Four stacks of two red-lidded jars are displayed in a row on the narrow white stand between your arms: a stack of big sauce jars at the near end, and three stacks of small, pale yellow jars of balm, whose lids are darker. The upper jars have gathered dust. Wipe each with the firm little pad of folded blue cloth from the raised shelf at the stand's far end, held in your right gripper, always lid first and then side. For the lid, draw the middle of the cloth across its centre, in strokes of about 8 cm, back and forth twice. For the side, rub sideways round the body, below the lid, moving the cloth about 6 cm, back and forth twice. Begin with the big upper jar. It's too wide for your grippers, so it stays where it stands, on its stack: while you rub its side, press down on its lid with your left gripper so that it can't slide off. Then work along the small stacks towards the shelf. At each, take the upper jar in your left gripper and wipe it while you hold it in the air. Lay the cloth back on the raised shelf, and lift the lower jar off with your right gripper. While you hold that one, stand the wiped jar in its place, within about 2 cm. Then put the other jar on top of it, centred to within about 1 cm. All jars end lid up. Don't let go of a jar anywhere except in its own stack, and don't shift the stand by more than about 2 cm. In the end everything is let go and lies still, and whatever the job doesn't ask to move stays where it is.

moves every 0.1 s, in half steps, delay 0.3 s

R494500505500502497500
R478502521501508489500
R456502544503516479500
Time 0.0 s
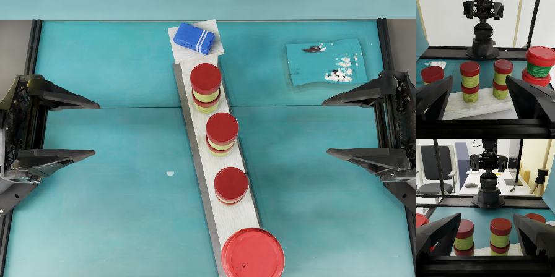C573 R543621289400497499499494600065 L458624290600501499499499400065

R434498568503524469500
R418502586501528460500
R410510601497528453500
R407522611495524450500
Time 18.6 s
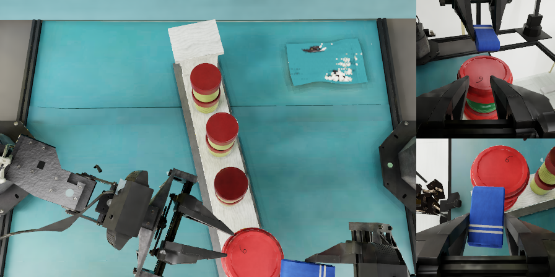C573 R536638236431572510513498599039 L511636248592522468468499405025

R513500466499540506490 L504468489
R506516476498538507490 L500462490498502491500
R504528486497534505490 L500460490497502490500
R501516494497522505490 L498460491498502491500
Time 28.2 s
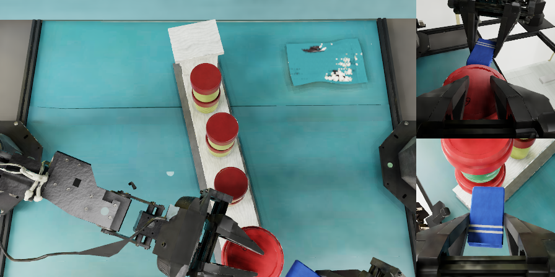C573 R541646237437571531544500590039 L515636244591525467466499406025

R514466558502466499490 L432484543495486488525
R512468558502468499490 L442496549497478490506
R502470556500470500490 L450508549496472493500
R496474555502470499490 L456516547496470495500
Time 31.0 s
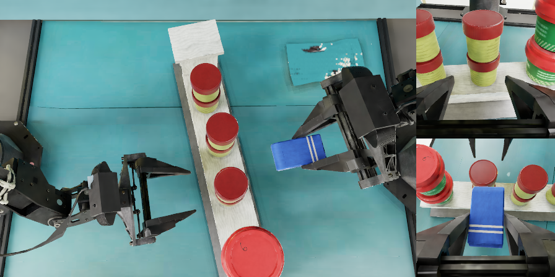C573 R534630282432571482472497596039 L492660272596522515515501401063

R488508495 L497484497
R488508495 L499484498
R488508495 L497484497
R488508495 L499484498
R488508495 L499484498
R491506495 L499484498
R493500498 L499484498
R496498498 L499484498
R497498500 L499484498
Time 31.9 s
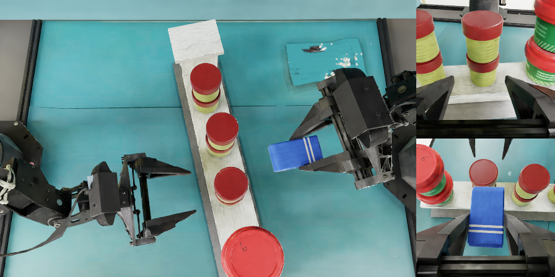C573 R533632281432571482472499596039 L493660272596522514515501401063

R497498500 L499486498
R497498500 L499488498
R497498500 L499496498
R497498500 L499496498
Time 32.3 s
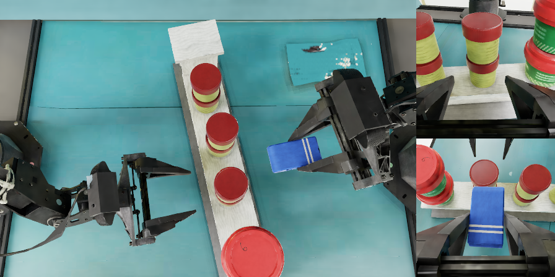C573 R533632281432571481472499596039 L493659272597521514514501401063

R497498500 L499496498
hold
R497498500 L499496498
L499496498
L497496500
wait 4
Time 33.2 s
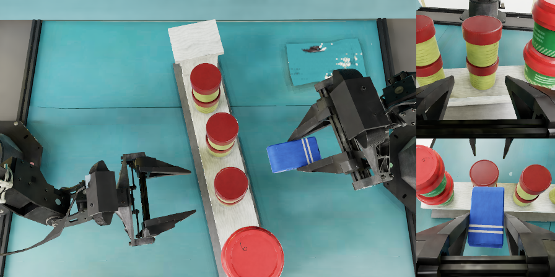C573 R532632281432571481472499596039 L492658272597520514514501401063

L508500501
L520498502
L542498504
L563498507
L569498511
L567498509
L565500509
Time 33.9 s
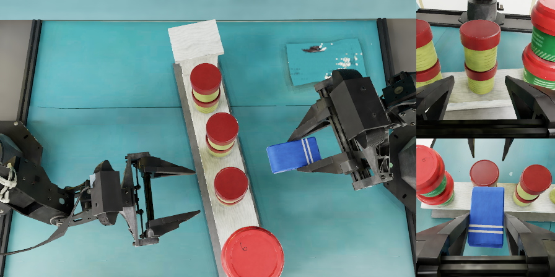C573 R532632281432571481472499596039 L499657272597520514514501401063

L562502509
L552500509
L543500508
L531498506500500500471
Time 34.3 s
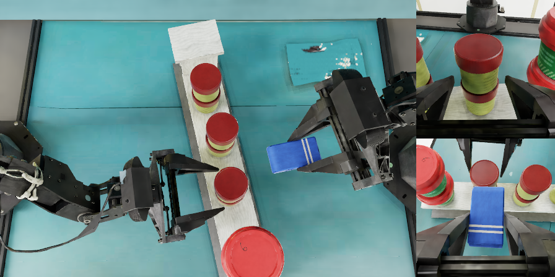C573 R532632281432571481472499596039 L507658273597521514514501401063

L518498503499500498471
L511498504499500498483
L510498502500500500483
R494490505500498500490 L509496505500498500483
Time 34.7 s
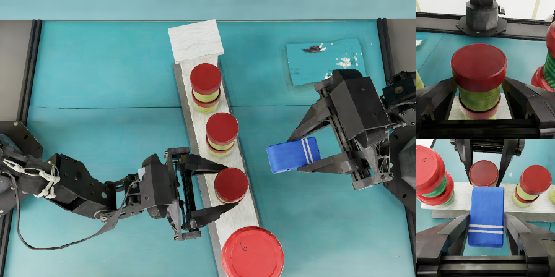C573 R532632281432571481472499596039 L511658274597521513513500401052

R487482513 L509498505
R479466528500496500490 L509484505
R473456536499492498490 L508468504
R469450541497492500490 L506442511499492498490
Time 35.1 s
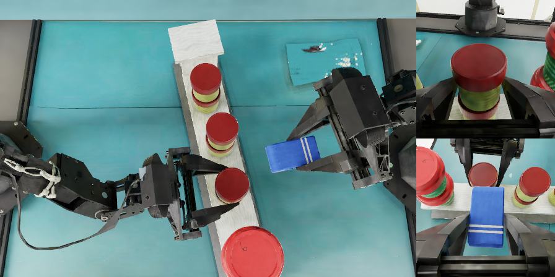C573 R531629283432571480470498595039 L512658274597521513513500401052

R468448540497494500490 L506416513499488496490
R468448537497492500490 L504400520498478494490
R468448537497492500490 L499404524498470494490
R466470534497494500490 L496414529495464494490
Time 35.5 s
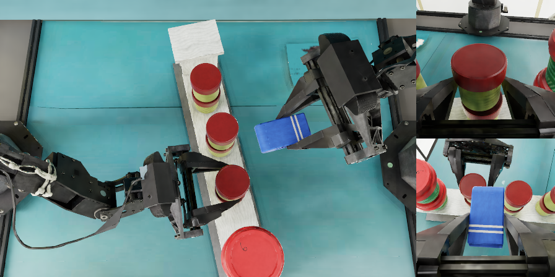C573 R525621290433571477466498594039 L512651276595523519519503402052

R463490528497494500490 L495426535494458492490
R469512516 L495444541495456494490
R480522507 L496458539496456495490
R490516500 L496474539496456495490
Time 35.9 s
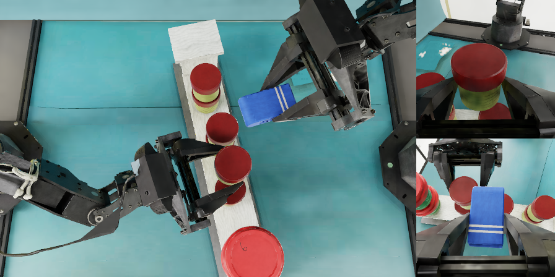C573 R519616296434571475463498593039 L510641282590522537537503407052

R499508498 L498484538497454497490
R503508497 L499484537500456497490
R505508496 L499484537502456499490
R505506496 L499484537502456499490
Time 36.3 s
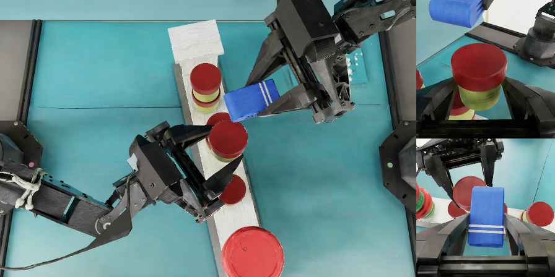C573 R516618297434570474462498592039 L508636290577521561562501422052

R505506496 L499486537500460497490
R505506496 L502486524500472497490
R505506496 L503490526500474497490
R505506496 L505494525500476500490
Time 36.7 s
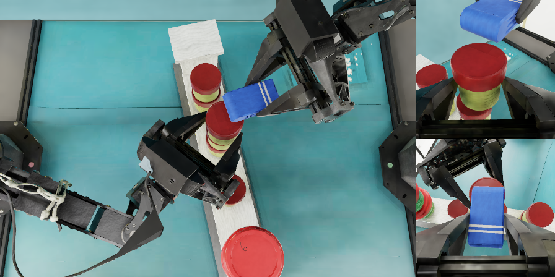C573 R516618297434570474462498592039 L507635296558520579581502441052

R505506496 L505494525502476499490
R505506496 L505494522500480497490
R506506498 L506498516500484497490
R504504499 L506502513500486497490
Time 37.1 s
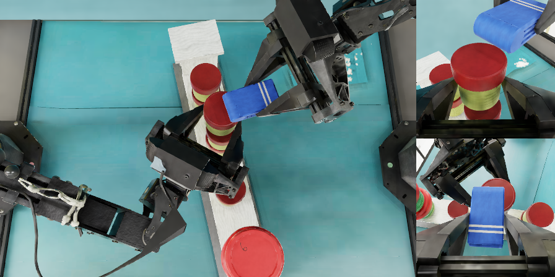C573 R516618297434570474462498592039 L506635301544520588589502455052

R503500497 L505506512502486499490
R502498499 L506502511500488497490
R502498499 L508496506500494497490
R502498499 L509492505
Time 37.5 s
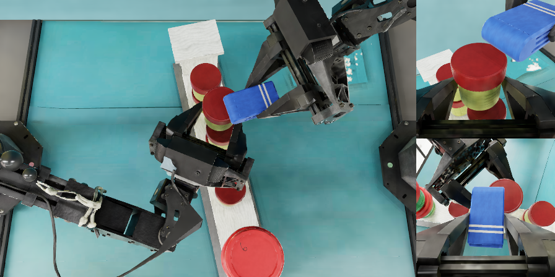C573 R516619297435571473462499592039 L505637302536520591593503463052

R502498499 L509490505
R502498499 L509492505
R502498499 L507492505
R502498499 L507492505
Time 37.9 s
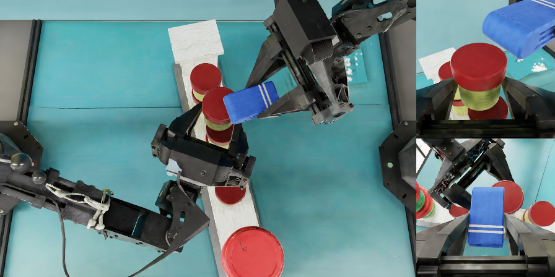C573 R516619297434571473462499592039 L505637302534520592594503465052

R502498499 L507492505
R502498499 L507492505
L507490505
L508492504
L505494503
L506496501
L506496501
L506496501
L506496501
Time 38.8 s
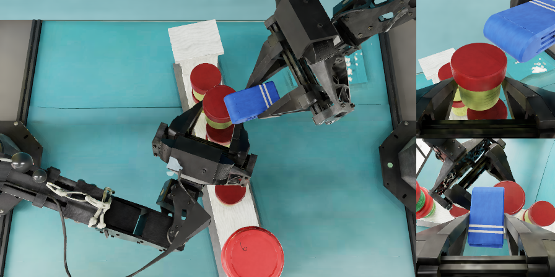C573 R517619297435571473461499592039 L506636303534520592594502465052

L504496502
L504496502
L506496501
L504496502
L504496502
L504496502
R501508502 L504496502
R501518502 L506496501
R503528500 L506496501
R501532502 L503498500
R501530502
R501528502
R485518507
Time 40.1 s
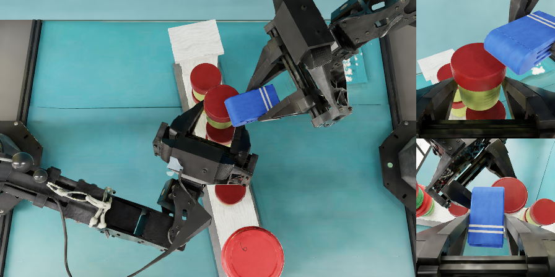C573 R517623297435571473461499592039 L506636303534519592594502465052

R469514513 L501496502
R444510520 L503494500
R425506526 L501494502
R446506519 L502494499
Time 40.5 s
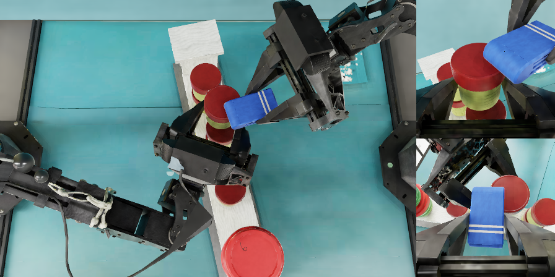C573 R515625297434570473462499592039 L506637303534520592594502465052

R444506518 L503492497
R433506522 L502492496
R447506515 L502492496
R456506513 L502492496
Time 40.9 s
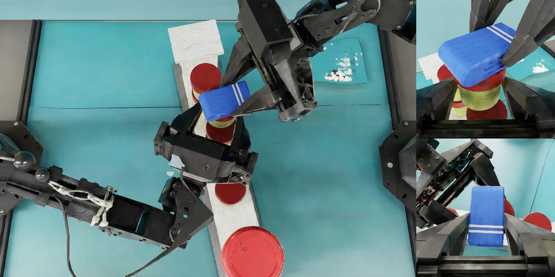C573 R505625301434570473462499592039 L506637304533520592594502466052

R458506512 L502492496
R483506504 L502494496
R516508494 L502494496
R548508486 L502494496
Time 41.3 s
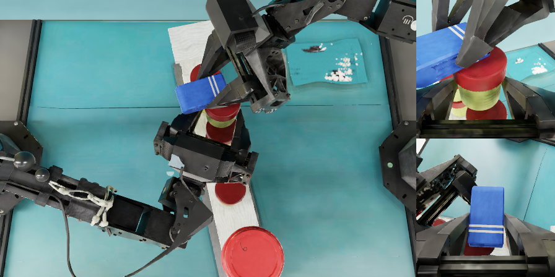C573 R497624303434570473462499592039 L506637304533520592594502466052

R573510478 L500494497
R554512484 L499496498
R555512485 L497496497
R566514482 L497498497
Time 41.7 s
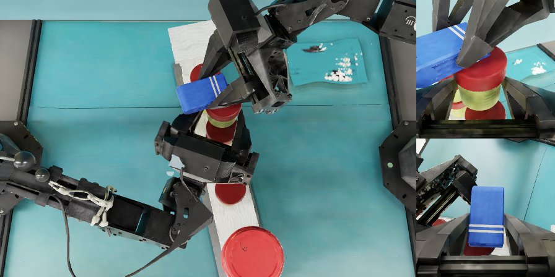C573 R504624301433570474462499593039 L507636303534519592594502465052

R551514486 L497498497
R542514491 L497498497
R540514492 L497498497
R513512500 L497498497
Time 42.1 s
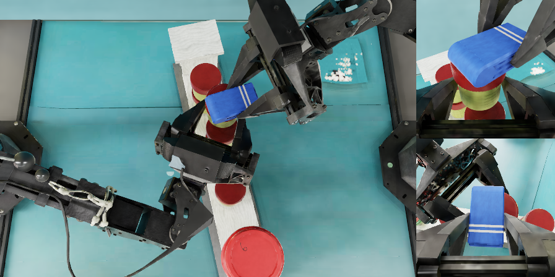C573 R513624298433569473462499592039 L507636303535519592593502464052

R482512510 L499498498
R448512519 L497498500
R427508524
R446506519 L502496499
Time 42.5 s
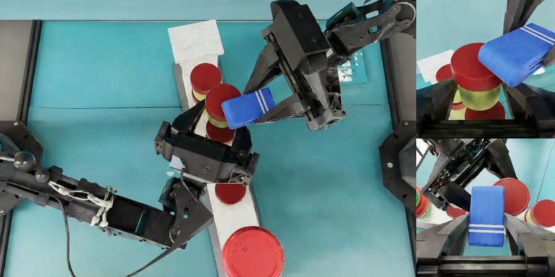C573 R515625297433570473462499592039 L506637303534519592594502465052

R444506518 L502494499
R433506522 L502494499
R449506517 L502494499
R456506513 L502494499
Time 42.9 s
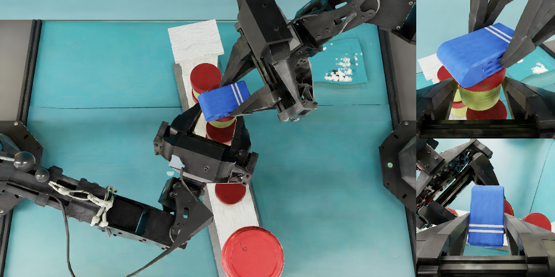C573 R505625301434570473462499592039 L506637304533520592594502466052

R458504512 L502494499
R484504503 L502494499
R516508494 L502494499
R548506486 L502494499
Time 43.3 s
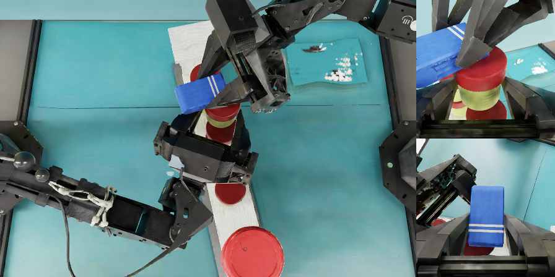C573 R497624303434570473462499592039 L506637304533520592594502466052

R571510480 L502496499
R553510485 L500496500
R555512485
R567514481
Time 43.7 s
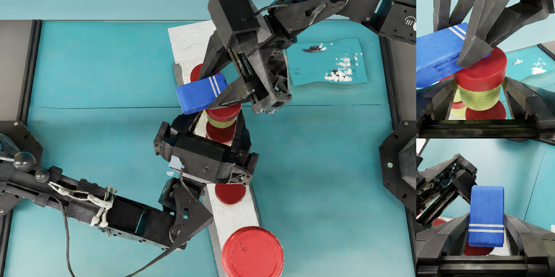C573 R504624301433570473462499593039 L506636303534519592594502465052

R553512485
R542512491
R540514492
R534504500
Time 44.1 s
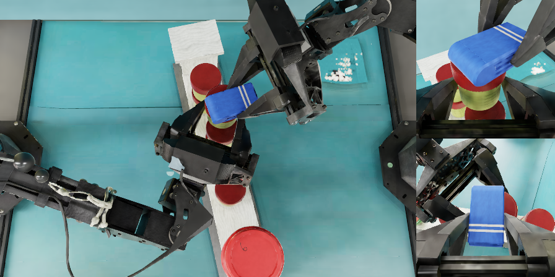C573 R513624298433570473462499592039 L506636303534519592593502465052

R522492511
R514486533500492497490
R510480549502482499490
R503484563500472500490
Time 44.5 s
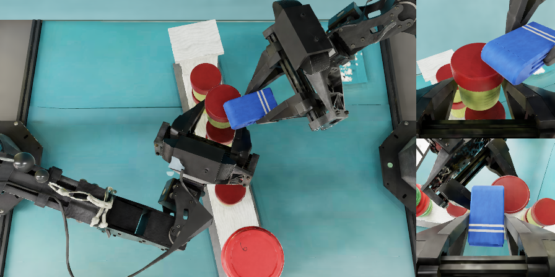C573 R518624298435571472460499592039 L506636303534519592594502465052

R500494565497464500490
R497502565497460500490
R498502564497460500490
R498508557496460501490
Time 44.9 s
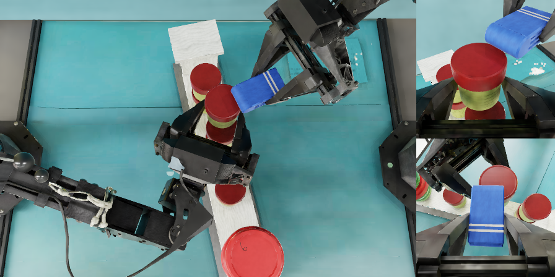C573 R520623306441572464446498584039 L506636303534519592594502465052

R497514549497460503490
R497508531498474501490
R497514513498480501490
R496518501498480501490
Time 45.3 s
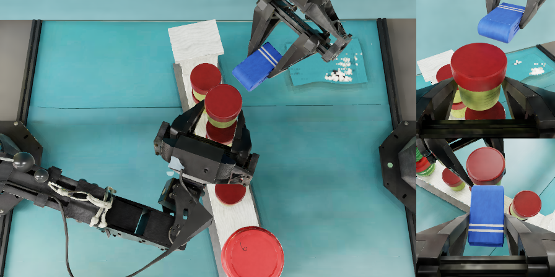C573 R520626316452572449427499568039 L506636303534519592594502465052

R496524498498480501490
R496520498498482501490
R496514498498486501490
R496510495498488501490
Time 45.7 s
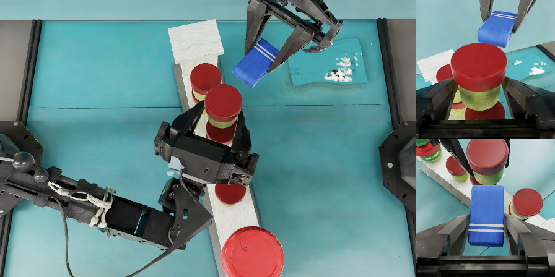C573 R520631318460572443418500558039 L506636303534519592594502465052

R495508494500490503490
R492506491500490503490
R493508488500490503490
R494506489498492501490
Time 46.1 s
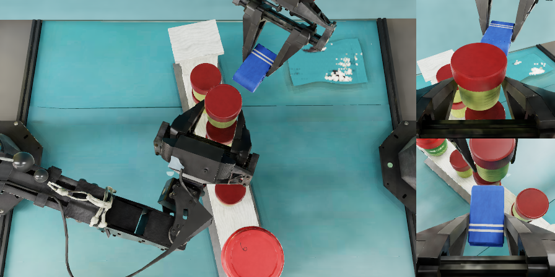C573 R520634318463571441415500553039 L506636303534519592594502465052

R495502491
R496498493
R496496493
R498496494
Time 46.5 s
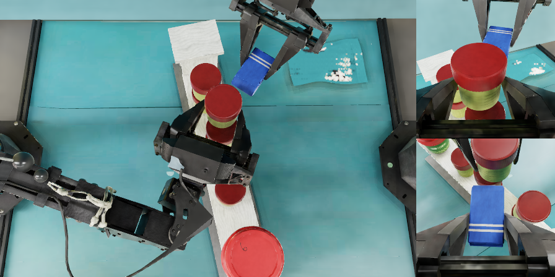C573 R519635317464571440414500551039 L506636303534519592594502465052

R498496494
R497494497
R497494497
R497496497
R497496497
R497494497
R497494497
R497494497
R497494497
R496494480
R496494461
R499494452
R503492451
R493492472
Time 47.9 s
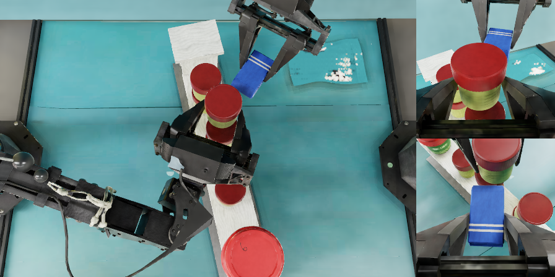C573 R518635314465571439413499549039 L506636303534519592594502465052

R480492485 L499500506
R462492501 L499500506
R445492509 L499500506
R436492504 L499500506
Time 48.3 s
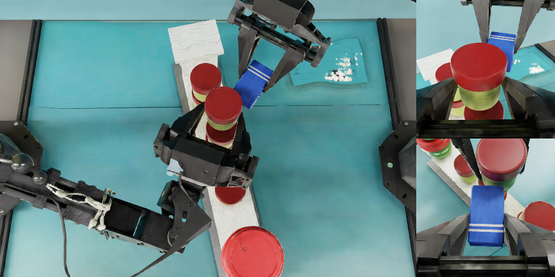C573 R517635313464572440414500551039 L506636302535519592593502464052

R432490497 L501500507
R439490480 L502500506
R451490466 L502500506
R481490471 L501500507
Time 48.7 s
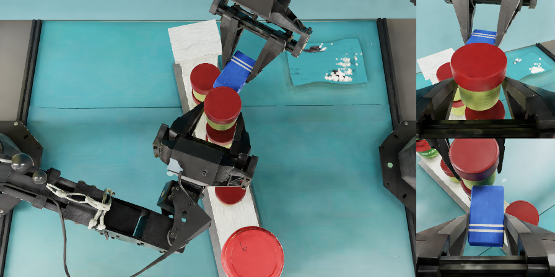C573 R509635318464572440414500551039 L506636302534520592593502464052

R506490482 L501500507
R533490480 L499500508
R552492475 L499500508
R564490465 L496500511
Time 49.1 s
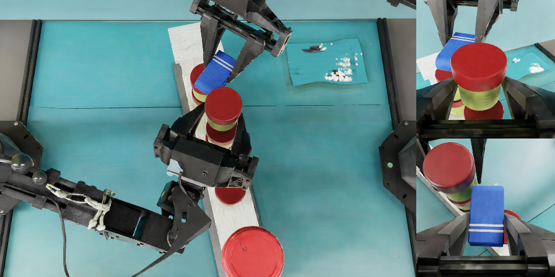C573 R505635317464571440414500551039 L507636302536520591593502463052

R563488453 L494500515
R551488452 L494500515
R541488458 L496500514
R514492476 L497502515
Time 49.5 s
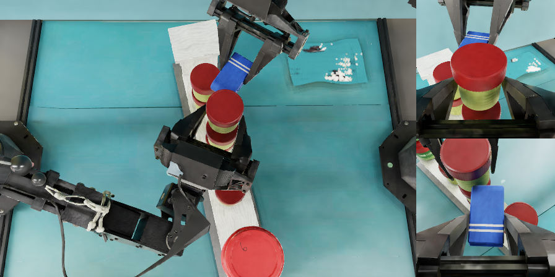C573 R515636314464572440414500551039 L507636301536519591593502463052

R488492489 L499502514
R466492502 L499502514
R449492514 L499502514
R438490510 L500500513
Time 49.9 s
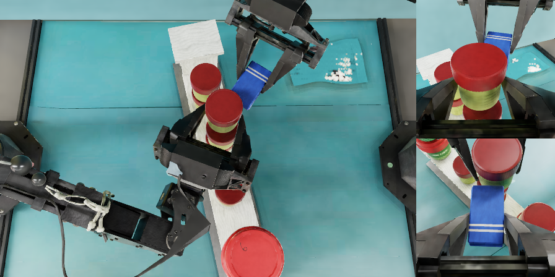C573 R517635312464572440414500551039 L506636301536519591593502463052

R433490501 L502500509
R442490483 L502500509
R452490467 L502500509
R481490471 L502500506
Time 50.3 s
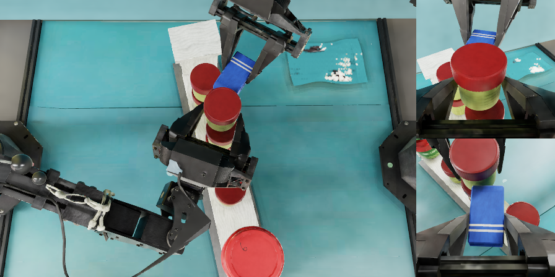C573 R508635317464572440414500551039 L506636302535520592593502464052

R505492481 L501500507
R532492479 L501500507
R552492475 L501500507
R563488463 L499500508
